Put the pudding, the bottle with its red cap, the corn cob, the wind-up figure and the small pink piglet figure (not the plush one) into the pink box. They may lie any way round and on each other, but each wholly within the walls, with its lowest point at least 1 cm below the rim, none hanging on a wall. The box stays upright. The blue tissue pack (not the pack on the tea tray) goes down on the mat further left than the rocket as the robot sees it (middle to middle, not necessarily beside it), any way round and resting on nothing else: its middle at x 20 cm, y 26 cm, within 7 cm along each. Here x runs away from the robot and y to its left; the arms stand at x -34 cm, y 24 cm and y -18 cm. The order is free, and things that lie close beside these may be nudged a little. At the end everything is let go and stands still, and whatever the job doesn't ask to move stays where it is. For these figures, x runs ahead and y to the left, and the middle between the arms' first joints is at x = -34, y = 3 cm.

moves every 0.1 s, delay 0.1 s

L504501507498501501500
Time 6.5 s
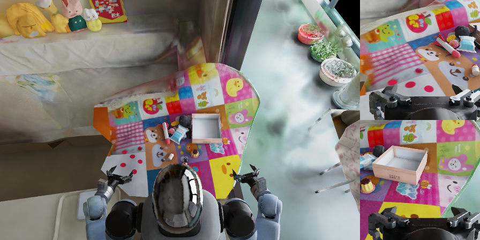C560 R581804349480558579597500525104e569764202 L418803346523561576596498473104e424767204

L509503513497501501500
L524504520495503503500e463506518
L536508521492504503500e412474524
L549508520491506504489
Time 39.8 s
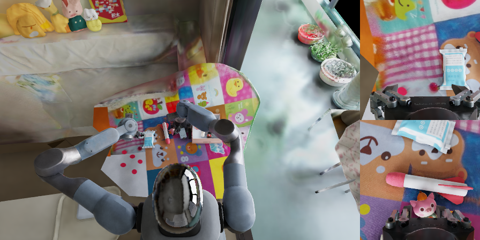C560 R480837420473596499467492594046e555725358 L423801393486596523599513504102e369704315

R498500500500500500460
R498500500500500501460
hold
hold
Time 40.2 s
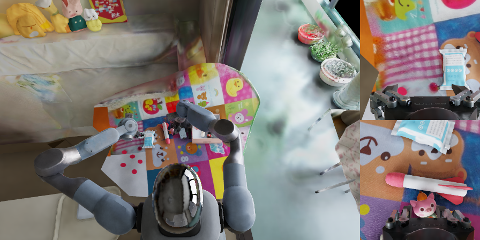C560 R479837420473596499467492594046e555724358 L423801393486596523599513504102e369704315

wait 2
R501492500
R503484500
R506468501501501499490
R507457500
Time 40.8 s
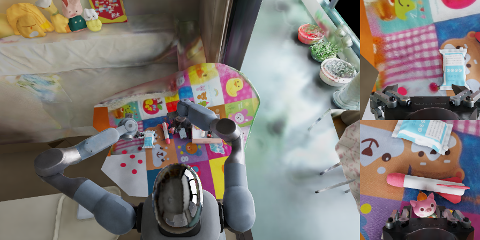C560 R481831420473596499468492595046e559721358 L423801393486596523599513504102e369704315

R513447501503502499490e533476496
R521444503505504499490e540476493
R533453504504504500490
R544464506504503499490
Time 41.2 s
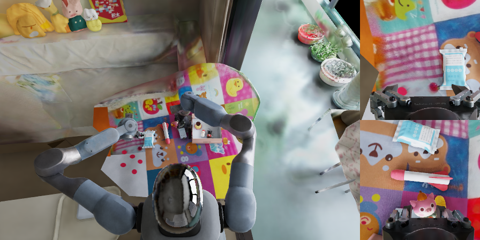C560 R490811422474596506473487595046e572712356 L423801393486596523599513504102e369704315

R556482509504504498490
R561493511505505498490
R561505511504505498490e540508483
R560510511504504498490e536514482
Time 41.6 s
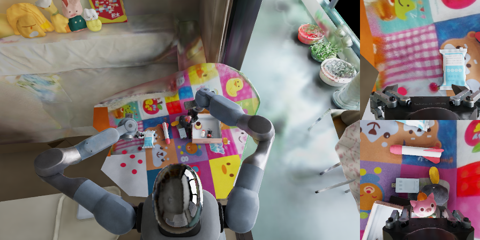C560 R519807429478596515481480596046e589708349 L423801393486596523599513504102e369704315

R554519509503504500490
R553525509504505499490
R547531508504505498490
R540535506503504498490
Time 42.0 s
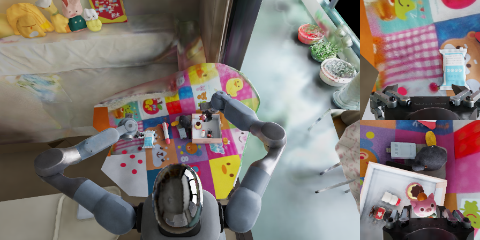C560 R537815433480595522486475596046e598714344 L423801393486596523599513504102e369704315

R528536503502503499490
R523535502e505523496
R514531501e501522498
R507526501
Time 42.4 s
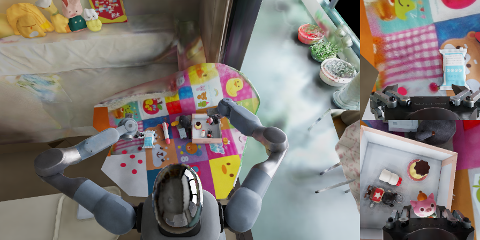C560 R546829434482595524488473596046e601720342 L423801393486596523599513504102e369704315

R502518502
R500513500
R500507500501500499515
R500503500500500499515
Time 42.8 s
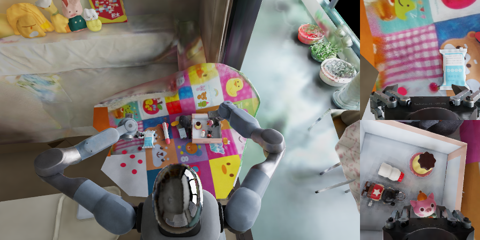C560 R547834435482595525489473596046e600724342 L423801393486596523599513504102e369704315

R499501499500500500513
R500501499500500500505
hold
R499501498
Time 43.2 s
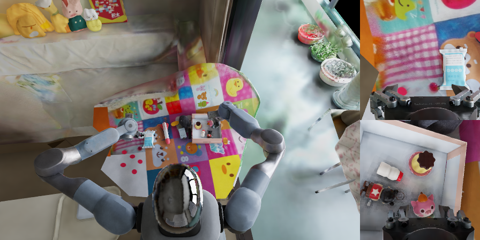C560 R547834435482595525489472595059e600724342 L423801393486596523599513504102e369704315

hold
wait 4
R500492498
R500484496
R493467495
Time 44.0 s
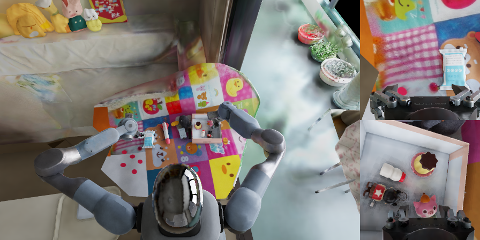C560 R547832434482595525489473596059e601722342 L423801393486596523599513504102e369704315

R485456494
R466450495499497501500
R454451496498496501500
R442459500498496501500e477493516
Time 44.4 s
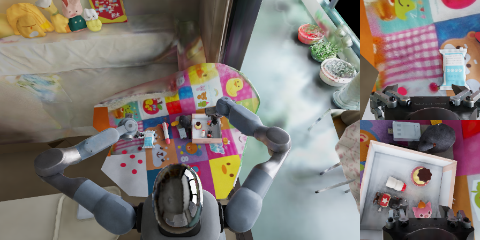C560 R534813430482596521487476596059e598716344 L423801393486596523599513504102e369704315

R438468503498496501500e470499519
R433482504498497502500
R435491506498497501500
R437505508498497500500
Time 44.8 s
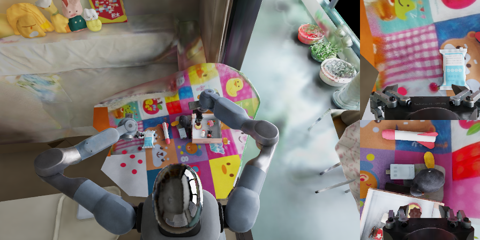C560 R510807431480596517482479596059e585716351 L423801393486596523599513504102e369704315

R439516510498498500500
R454529510497498501500
R466534510497498501500e456530508
R485531510e471527503
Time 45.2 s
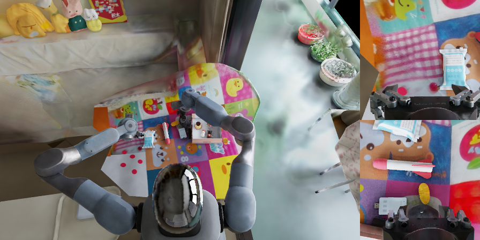C560 R490817434479597513477482596059e567721357 L423801393486596523599513504102e369704315

R489524505
R498511506
R499503503
R499499503
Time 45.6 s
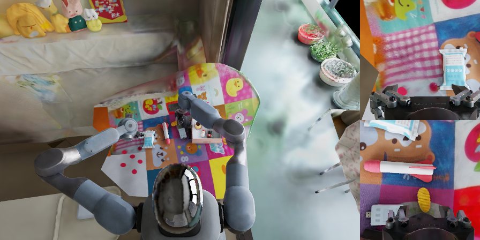C560 R487823435479597512478483596059e560727357 L423801393486596523599513504102e369704315

R499498502
R499498502
R499498502
R499499501
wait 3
R497509502
R494518503
R494527502
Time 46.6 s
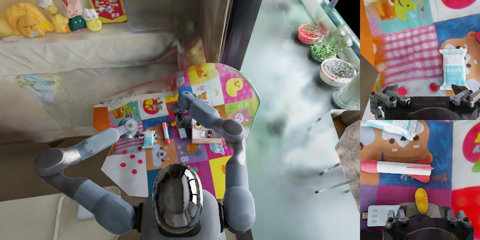C560 R485827436478597513478483596059e557730357 L423801393486596523599513504102e369704315

R496530503
R499525502
R501518502
R502510502499500499460
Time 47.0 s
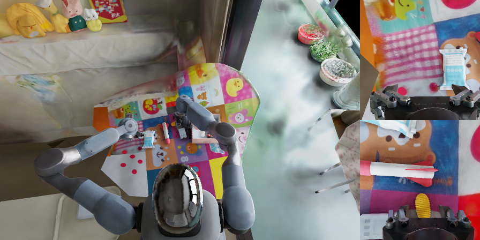C560 R483835437478597512478483596059e552734357 L423801393486596523599513504102e369704315

R502505500499500499460
R502502500500500500460e501504499
R503502500500500500469
R501502498499501500473
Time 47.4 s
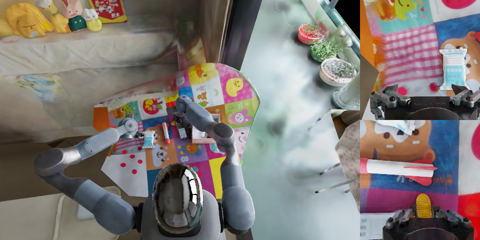C560 R484836437478597512478483596027e551735357 L423801393486596523599513504102e369704315

R501502498499500500474
R501501498500500500474
R501501498
R501501499
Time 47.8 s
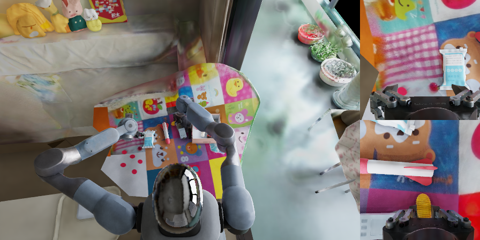C560 R484836437478597512478483596027e551735357 L423801393486596523599513504102e369704315

hold
hold
R498493499
R496484499
R491466501500500502490
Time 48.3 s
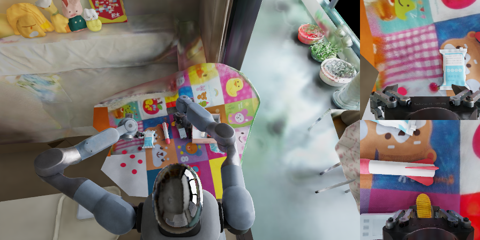C560 R484835436479597511478484596027e552734357 L423801393486596523599513504102e369704315

R488450504500501504490
R491442504500503507490
R495441501500504509490
R513451497499504509490e543491495
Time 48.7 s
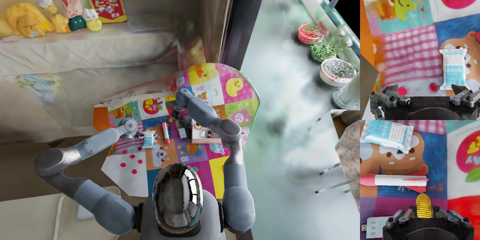C560 R481815436472595511484484597027e561728357 L423801393486596523599513504102e369704315

R525459493499503509490e551497490
R543476490499505511490
R554487487499505512490
R561500485498505511490
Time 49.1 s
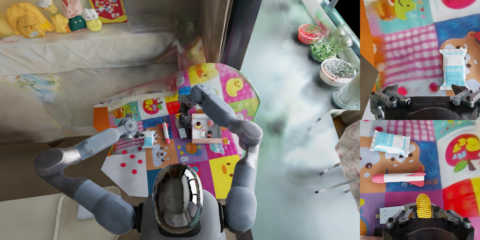C560 R499805432459591511493485599027e582728351 L423801393486596523599513504102e369704315

R559503486498505511490
R557510488499505512490
R558515490499505512490e539523464
R551524493498505510490e526525470
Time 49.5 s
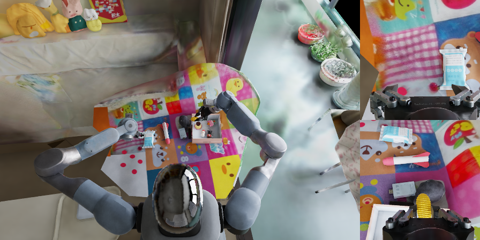C560 R526810426444582511503488599027e603735337 L423801393486596523599513504102e369704315

R542529497498505509490
R527532501499505508490
R518535505499505506490
R507530507499503504490
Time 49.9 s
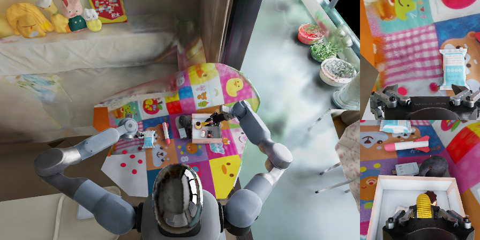C560 R536824426437577512509491599027e606743331 L423801393486596523599513504102e369704315

R503525508
R501516508
R502512506
R501505504501500500515
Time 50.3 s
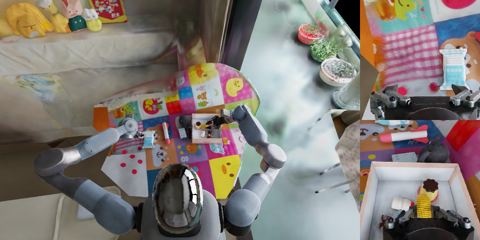C560 R536831427436576512510492599027e604746332 L423801393486596523599513504102e369704315

R500501503501500500515
R500498503501500500513
R499498503501500500505
R499498503
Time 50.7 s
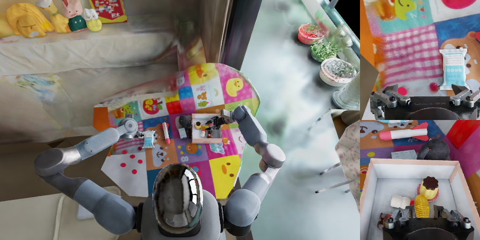C560 R536832427436576513509492599040e603747333 L423801393486596523599513504102e369704315

R499498503
R500498502
R500498502
R500498502
hold
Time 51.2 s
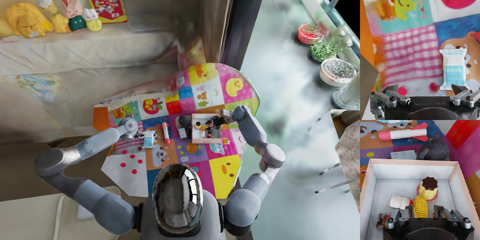C560 R536831428436576513510491599040e603747333 L423801393486596523599513504102e369704315

hold
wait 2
R502491499
R503483497
R506466492
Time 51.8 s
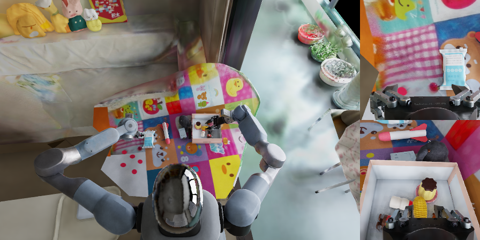C560 R538827427437576513510491599040e607744330 L423801393486596523599513504102e369704315

R507454488
R507446484501500500534
R504447480501499500534
R501460481500498501540e517492482
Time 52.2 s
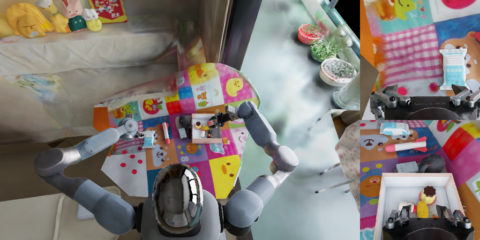C560 R541808421437576513510491599071e614738325 L423801393486596523599513504102e369704315

R500471486500499501537e511497487
R500488491500500501526
R500496496500500500514
R499500498
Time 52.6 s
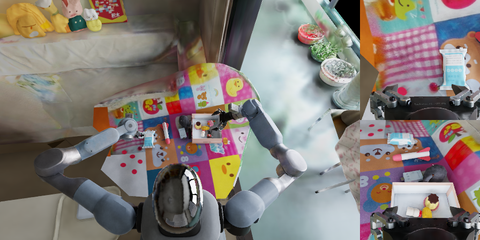C560 R541803418436576513510491599102e618737321 L423801393486596523599513504102e369704315

hold
hold
hold
hold
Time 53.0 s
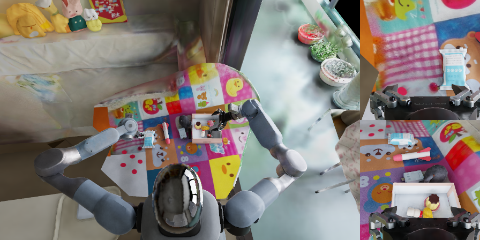C560 R541803418436576513510491599102e618737321 L423801393486596523599513504102e369704315

hold
hold
hold
hold
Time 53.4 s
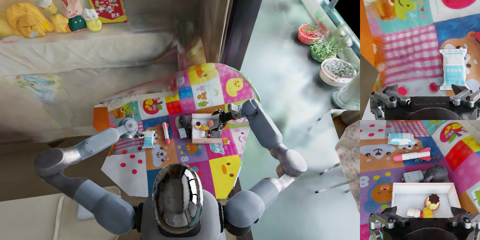C560 R541802418436576513510491599102e618737321 L423801393486596523599513504102e369704315

hold
hold
hold
hold
